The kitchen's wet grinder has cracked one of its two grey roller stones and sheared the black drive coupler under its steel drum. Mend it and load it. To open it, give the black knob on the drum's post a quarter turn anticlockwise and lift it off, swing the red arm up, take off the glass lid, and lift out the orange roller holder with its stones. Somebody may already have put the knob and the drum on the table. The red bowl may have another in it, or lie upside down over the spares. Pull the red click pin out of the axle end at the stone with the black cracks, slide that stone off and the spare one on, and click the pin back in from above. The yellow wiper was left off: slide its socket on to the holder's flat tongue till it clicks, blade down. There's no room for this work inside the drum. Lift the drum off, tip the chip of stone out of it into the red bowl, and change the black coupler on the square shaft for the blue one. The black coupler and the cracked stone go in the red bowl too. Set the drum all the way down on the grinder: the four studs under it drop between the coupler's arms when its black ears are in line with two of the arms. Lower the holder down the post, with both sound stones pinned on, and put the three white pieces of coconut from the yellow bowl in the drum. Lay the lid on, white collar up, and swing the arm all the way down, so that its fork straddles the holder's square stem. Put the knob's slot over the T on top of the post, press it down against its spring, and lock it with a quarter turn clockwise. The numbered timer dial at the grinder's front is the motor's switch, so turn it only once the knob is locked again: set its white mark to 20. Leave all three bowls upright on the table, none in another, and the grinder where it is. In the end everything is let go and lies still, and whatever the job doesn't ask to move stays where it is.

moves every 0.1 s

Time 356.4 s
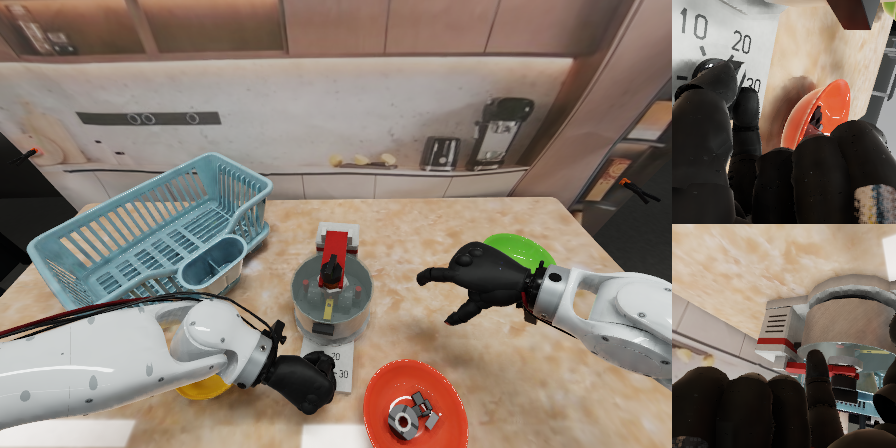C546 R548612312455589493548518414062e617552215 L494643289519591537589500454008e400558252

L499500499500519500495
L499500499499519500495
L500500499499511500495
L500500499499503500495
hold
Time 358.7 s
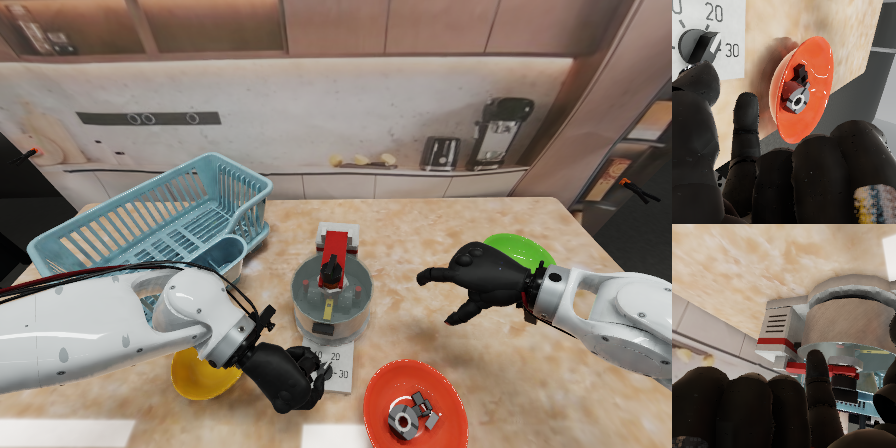C546 R548612312455589493548518414062e617552215 L490630286525592530580498440022e396550253

L473470513494488497500
L475478518493487497500
L482488513495491498500
L480486516495490498500
L474481519492487497500
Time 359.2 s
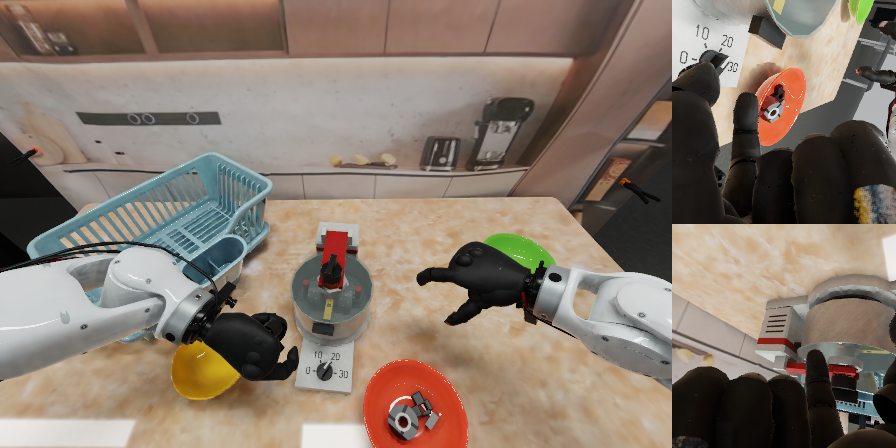C546 R548612312455589493548518414062e617552215 L479619292524594524590487458022e388545246

L468478523492485497500
L468477523492485497500
L468476522492484497500
L469476522492484497500
L468475521492485497500
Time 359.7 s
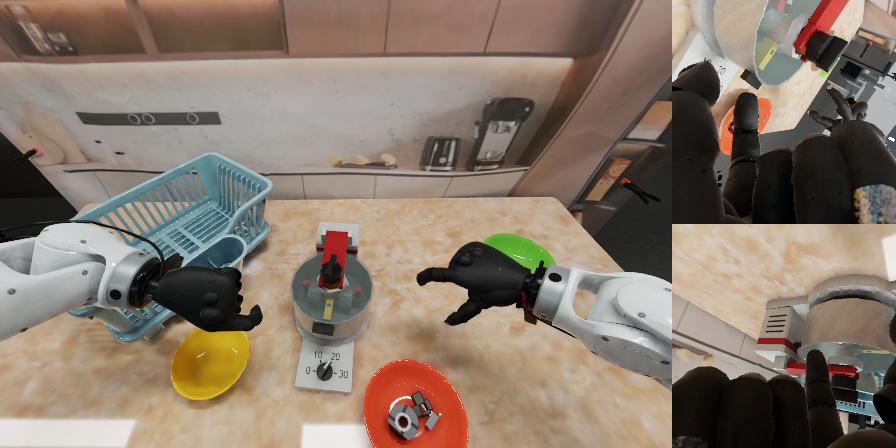C546 R548612312455589493548518414062e617552215 L463607303525596515597477487022e382540239

L468474521492485497500
L468473521492485497500
L468474521492485497500
L480485514496491498500
L493495506500497500500
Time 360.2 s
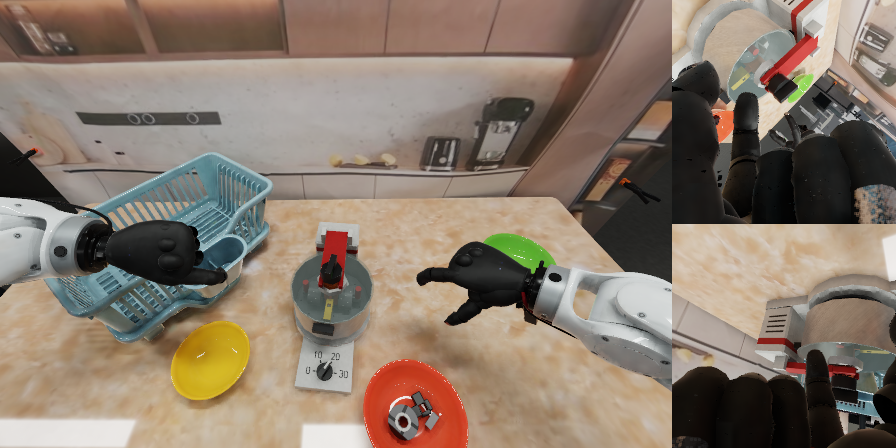C546 R548612312455589493548518414062e617552215 L449595312527596508595472514022e379536234

L499499501
L500499500
hold
hold
hold
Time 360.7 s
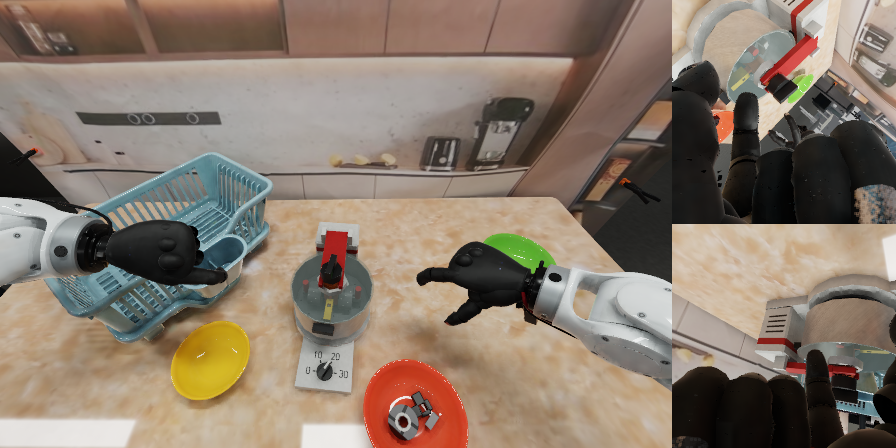C546 R548612312455589493548518414062e617552215 L449595312527596508595472514022e379536234

hold
hold
hold
hold
hold
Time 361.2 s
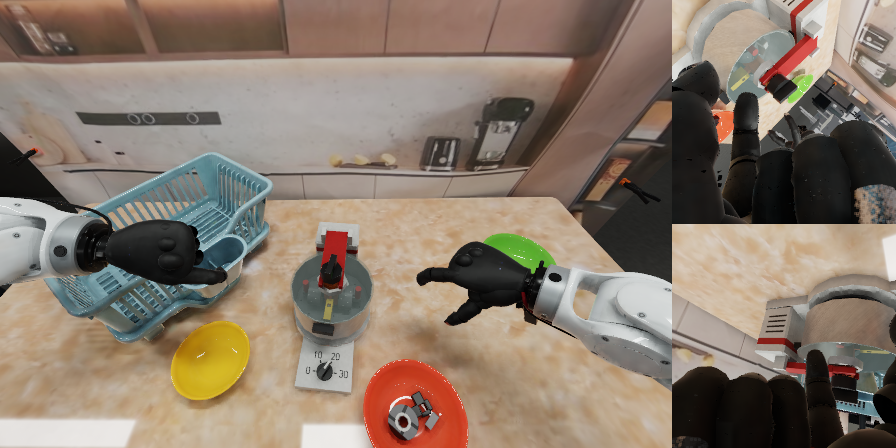C546 R548612312455589493548518414062e617552215 L449595312527596508595472514022e379536234

hold
hold
hold
hold
hold
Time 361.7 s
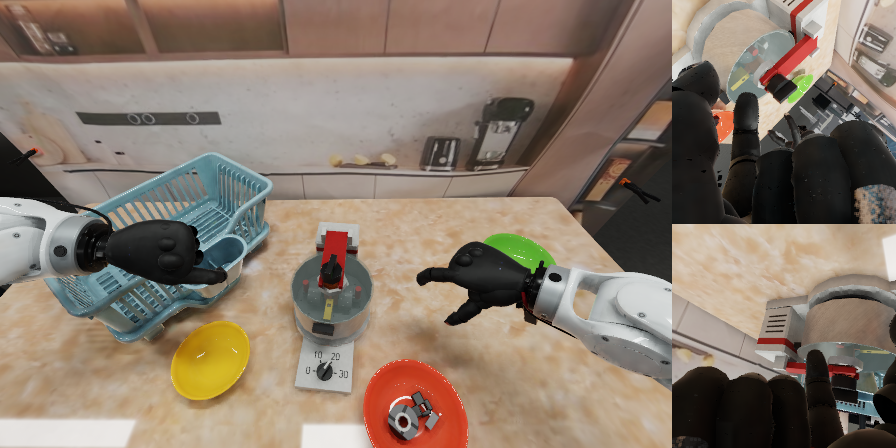C546 R548612312455589493548518414062e617552215 L449595312527596508595472514022e379536234

done
